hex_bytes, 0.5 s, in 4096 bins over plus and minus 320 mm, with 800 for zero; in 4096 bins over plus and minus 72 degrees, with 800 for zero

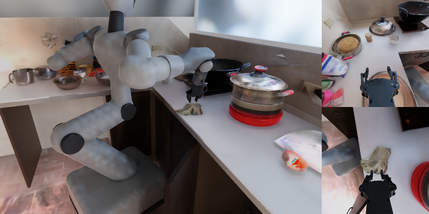R 172 412 990, -5 88 47, 98 -5 21, 29. L -318 309 1616, 76 60 27, 32 2 -95, 70. Camera 501, 0 42 91, 100 0 0

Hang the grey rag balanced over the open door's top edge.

81481084B7E17E77DD94C800800800800800800000
